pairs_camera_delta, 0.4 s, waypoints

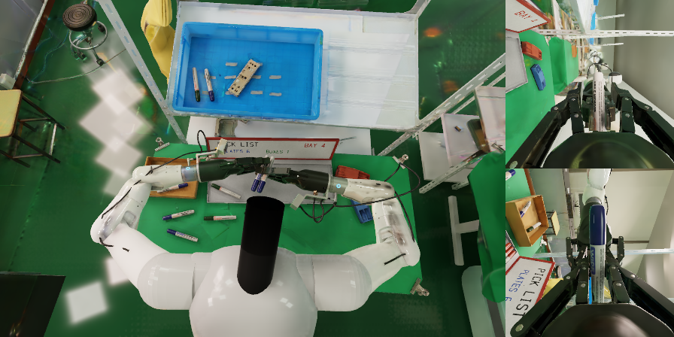R 22 10 975, -98 -17 5, 1 -33 -94, 16. L 50 -19 987, 99 -14 6, 1 -33 -94, 45. Camera 1247, 1 -33 -94

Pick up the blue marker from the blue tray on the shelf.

R: rotation rx=+0.1 ry=+0.0 rz=+0.0 grip=-16 | L: position x=-3 y=-1 z=+0 grip=+2
